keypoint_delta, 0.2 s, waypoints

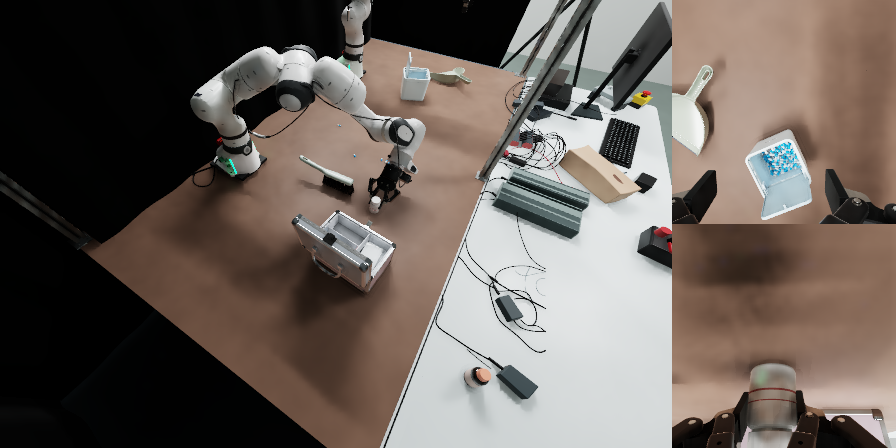R 169 835 713, -44 65 -62, 82 0 -57, 42. L 612 409 1547, 2 100 2, -52 3 -85, 90. Camera 870, 1 81 59, 100 -1 0

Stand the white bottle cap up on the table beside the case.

R501501498532500477466500523
